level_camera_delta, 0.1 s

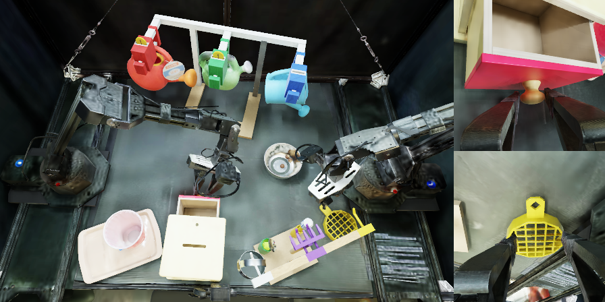R 309 761 234, 14 97 -21, 82 0 57, 43. L -61 779 253, -39 62 -68, -87 -50 5, 24. Camera 840, 2 89 45, 100 -2 0

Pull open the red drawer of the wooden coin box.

R500500500500500500501 L502503516499497501476
